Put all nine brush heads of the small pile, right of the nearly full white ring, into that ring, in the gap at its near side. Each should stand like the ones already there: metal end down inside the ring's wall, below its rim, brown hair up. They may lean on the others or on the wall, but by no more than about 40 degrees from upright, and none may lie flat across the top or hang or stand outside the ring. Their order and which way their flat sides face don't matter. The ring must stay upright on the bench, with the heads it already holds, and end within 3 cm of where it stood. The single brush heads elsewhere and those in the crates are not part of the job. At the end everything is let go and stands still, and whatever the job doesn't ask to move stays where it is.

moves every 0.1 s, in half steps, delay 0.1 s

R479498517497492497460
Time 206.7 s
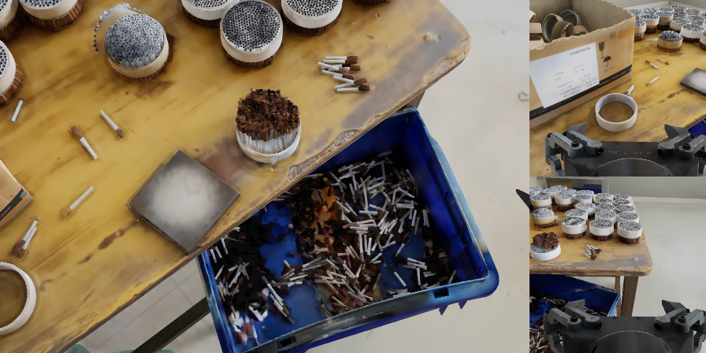C571 R582701324453554569580494559103e634660187 L427709268495557582600497508104e490673138

R458498532494482493460
R445496546496478494460
R444502548495480496460e576506621
R457504538495486496460e566488599
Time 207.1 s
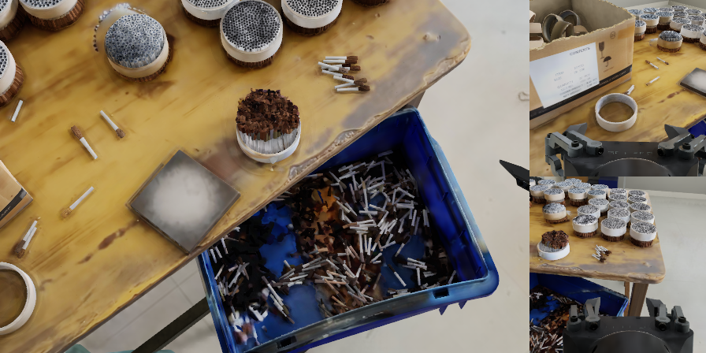C571 R573700331447558562573494568057e642663200 L427709268495557582600497508104e490673138

R461510535496488494466
R452514540495488496481
R444512548495486496492e543486626
R445516550495486496500e544470633
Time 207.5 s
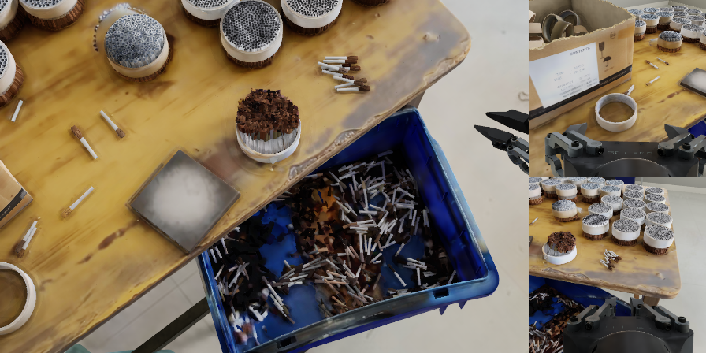C571 R563702339444562555566494575018e651663221 L427709268495557582600497508104e490673138

R450522548497484492500
R451522546496486494500
R450520548496486494500e507474619
R450524548496486494500e499474617
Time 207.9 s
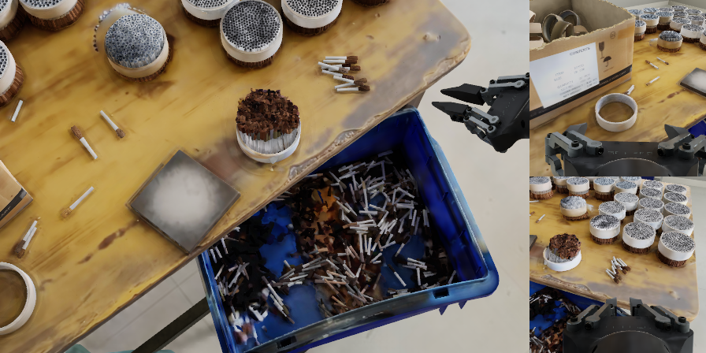C571 R550706349440566545556495582017e655659248 L427709268495557582600497508104e490673138

R454526550496488494500
R451528546496486494500
R454524541495484496500e474492589
R465520535495488496500e476488575
